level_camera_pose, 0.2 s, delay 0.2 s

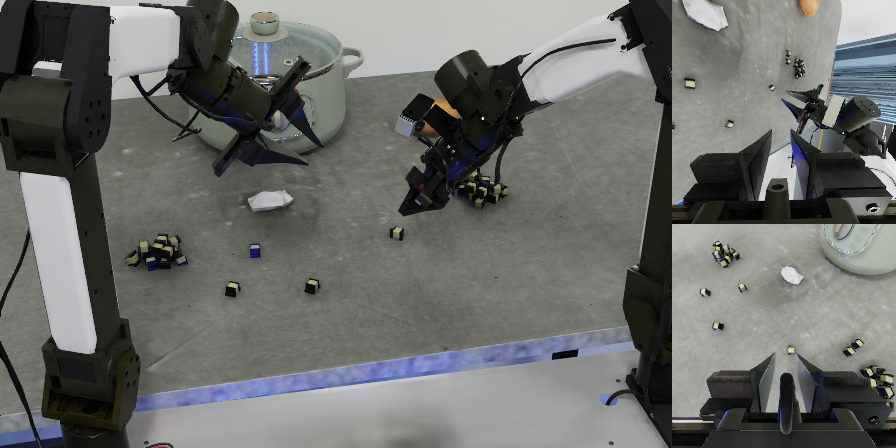R 96 682 1129, -52 81 25, 43 -1 90, 26. L -33 570 1066, 69 68 24, 65 -73 21, 25. Camera 748, 0 53 85, 100 0 0
R524670532448581525543499590026 L492642517569568524565427521025

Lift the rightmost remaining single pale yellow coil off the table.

R526673534449581527545499589027 L492643516571567519565426518025
